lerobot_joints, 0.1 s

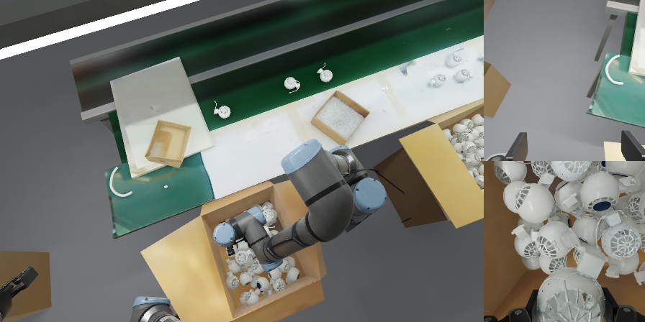R joints -6 -124 -119 -27 90 -168, 183 26 20, 0 0 -100, -95 30 0, 61. L joints -44 -53 -110 -86 70 41, 372 537 544, 49 0 -87, 2 -100 1, 87. Camera 81 22 1379, 26 -18 -95, -57 -82 0
{"right_j1.pos": -5.7, "right_j2.pos": -124.5, "right_j3.pos": -118.6, "right_j4.pos": -26.9, "right_j5.pos": 89.8, "right_j6.pos": -168.4, "right_grip.pos": 70, "left_j1.pos": -43.6, "left_j2.pos": -52.6, "left_j3.pos": -110.5, "left_j4.pos": -85.7, "left_j5.pos": 69.7, "left_j6.pos": 40.6, "left_grip.pos": 100}

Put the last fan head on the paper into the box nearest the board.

{"right_j1.pos": -4.0, "right_j2.pos": -139.3, "right_j3.pos": -114.6, "right_j4.pos": -16.1, "right_j5.pos": 89.8, "right_j6.pos": -169.6, "right_grip.pos": 24, "left_j1.pos": -43.6, "left_j2.pos": -52.6, "left_j3.pos": -110.5, "left_j4.pos": -85.7, "left_j5.pos": 69.7, "left_j6.pos": 40.6, "left_grip.pos": 100}
